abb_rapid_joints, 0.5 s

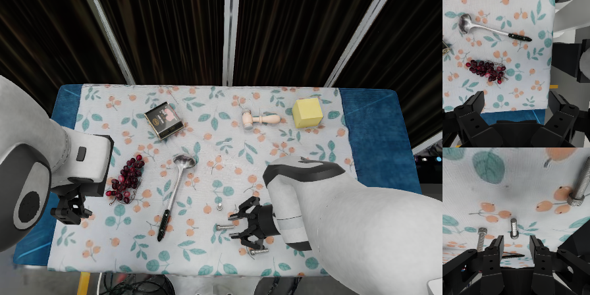R joints 40 11 -22 -158 91 133 -27, 301 -43 48, -6 70 -72, -100 -8 1, 36. L joints 1 -40 -1 -154 0 113 45, 325 251 308, -3 1 -100, -100 0 3, 85. Camera 192 -3 869, 38 1 -92, 4 -100 1
T_ROB_R: MoveAbsJ [39.9,10.9,-22.1,-157.6,90.7,133.2,-26.6], vmax, fine, tool0;
T_ROB_R: g_MoveTo 36.0;
T_ROB_L: MoveAbsJ [0.5,-40.2,-0.7,-154.2,0.2,112.6,45.0], vmax, fine, tool0;
T_ROB_L: g_MoveTo 84.9;

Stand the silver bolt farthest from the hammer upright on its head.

T_ROB_R: MoveAbsJ [39.6,11.8,-22.0,-157.0,91.1,132.8,-27.1], vmax, fine, tool0;
T_ROB_R: g_MoveTo 35.7;
